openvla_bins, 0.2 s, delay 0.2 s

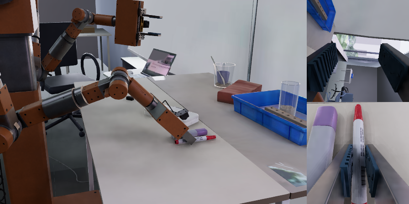R 107 107 927, 68 61 41, 29 30 -91, 13. L 13 -264 1076, 88 20 -42, 9 -96 -27, 50. Camera 401, 0 -95 -30

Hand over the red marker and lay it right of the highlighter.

128 129 129 128 127 129 78 128 128 128 128 128 128 145
